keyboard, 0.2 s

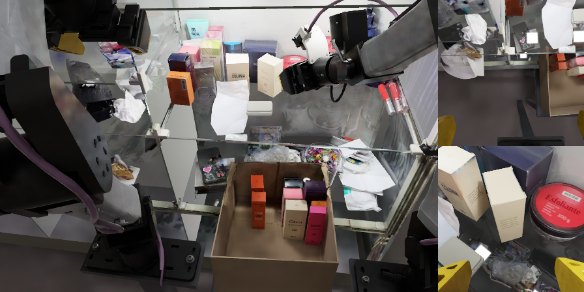R 147 453 671, -43 53 73, 87 1 50, 64. L -197 247 479, 7 88 46, 99 0 -15, 94. Camera 552, -6 71 70, 100 8 0

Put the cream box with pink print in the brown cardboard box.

R> a3 w5
